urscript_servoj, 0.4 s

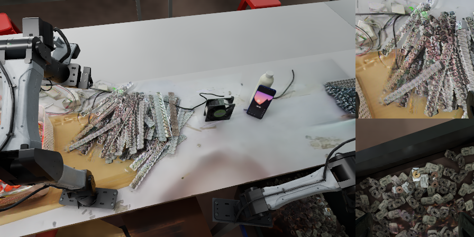R joints -76 137 86 -23 4 13, 108 -747 -76, 1 -28 -96, -100 -2 0, 79. L joints 12 77 99 -83 6 11, 280 321 323, 49 0 -87, 0 -100 0, 98. Camera -192 -39 842, 57 3 -82, 8 -100 3
servoj([-1.3190, 2.3890, 1.5006, -0.4022, 0.0631, 0.2253]) # right
rq_move(49) # right
servoj([0.2167, 1.3512, 1.7351, -1.4505, 0.1070, 0.1886]) # left
rq_move(0) # left

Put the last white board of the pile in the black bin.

servoj([-1.3184, 2.3468, 1.5108, -0.4552, 0.0626, 0.2260]) # right
rq_move(34) # right
